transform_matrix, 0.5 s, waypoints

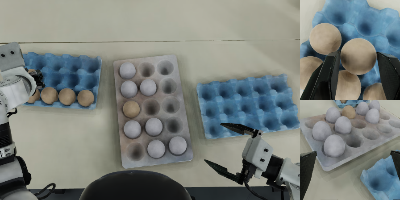R 199 -149 96, 45 85 -28, 89 -45 9, 82. L 370 298 62, 60 17 -78, 28 -96 1, 38. Camera 65 -3 725, 35 0 -94, 1 -100 0
right matrix: 0.045 0.890 0.454 0.199 0.290 -0.447 0.846 -0.149 0.956 0.093 -0.278 0.096; gripper: 0.082
left matrix: 0.747 0.282 0.602 0.370 0.228 -0.959 0.166 0.298 0.624 0.013 -0.781 0.062; gripper: 0.038

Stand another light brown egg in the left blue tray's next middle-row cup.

right matrix: 0.045 0.889 0.455 0.199 0.290 -0.448 0.846 -0.149 0.956 0.093 -0.278 0.096
left matrix: 0.747 0.279 0.604 0.375 0.218 -0.960 0.174 0.299 0.628 0.002 -0.778 0.047; gripper: 0.051
